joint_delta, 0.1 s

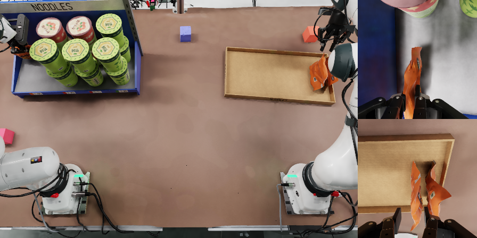R joints 0 54 -23 -55 11 72 -14, 584 -677 154, -58 5 -82, -9 -100 1, 41. L joints 12 14 7 -119 -7 141 113, 585 737 172, 15 1 -99, -99 -2 -15, 15. Camera -91 13 1034, 35 1 -94, 0 -100 -1

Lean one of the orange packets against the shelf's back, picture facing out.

R500500500500500500500499 L506493496487493517506485
